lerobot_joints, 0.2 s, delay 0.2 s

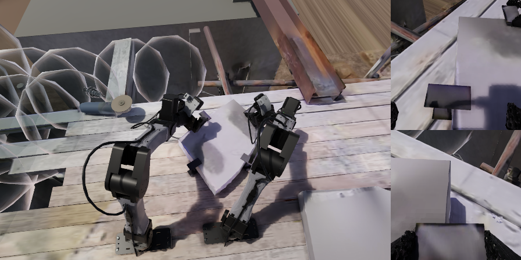R joints -36 121 83 -17 -54 -53, 472 -333 90, 74 46 -50, 54 -84 4, 56. L joints -20 108 71 2 30 20, 453 -94 138, 49 -71 -51, -83 -56 0, 86. Camera -111 -38 932, 52 -4 -85, -10 -99 -2
{"right_j1.pos": -36.2, "right_j2.pos": 121.4, "right_j3.pos": 82.5, "right_j4.pos": -17.1, "right_j5.pos": -53.9, "right_j6.pos": -53.0, "right_grip.pos": 59, "left_j1.pos": -19.8, "left_j2.pos": 108.3, "left_j3.pos": 70.6, "left_j4.pos": 2.1, "left_j5.pos": 29.8, "left_j6.pos": 20.0, "left_grip.pos": 91}

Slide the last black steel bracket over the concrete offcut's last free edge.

{"right_j1.pos": -36.0, "right_j2.pos": 121.2, "right_j3.pos": 82.1, "right_j4.pos": -17.4, "right_j5.pos": -53.9, "right_j6.pos": -52.4, "right_grip.pos": 91, "left_j1.pos": -19.8, "left_j2.pos": 108.3, "left_j3.pos": 70.6, "left_j4.pos": 2.1, "left_j5.pos": 29.8, "left_j6.pos": 20.0, "left_grip.pos": 92}
